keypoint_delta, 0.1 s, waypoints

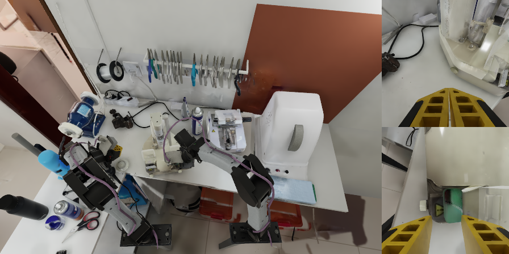R -45 920 395, -37 92 13, -17 -20 97, 33. L -324 862 431, 66 47 59, 67 0 -74, 0. Camera 1000, 0 84 54, 100 0 0

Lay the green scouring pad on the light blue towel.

R496507507496501500495496508 L501499499499502502499502501
